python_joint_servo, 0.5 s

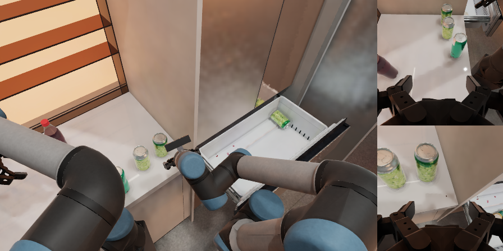R joints -143 -109 152 -168 -107 11, 252 17 439, 61 9 -79, 31 -94 13, 85. L joints -121 -102 106 -73 -123 123, 168 527 609, 33 -53 -79, -85 -53 0, 85. Camera -296 42 1312, 63 -7 -78, -11 -99 0
right.servo_j([-2.492, -1.902, 2.661, -2.935, -1.876, 0.190])
right.gripper.move(0.085)
left.servo_j([-2.105, -1.786, 1.842, -1.278, -2.153, 2.151])
left.gripper.move(0.085)

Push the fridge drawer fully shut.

right.servo_j([-3.213, -2.398, 2.639, -2.076, -1.609, -0.399])
right.gripper.move(0.028)
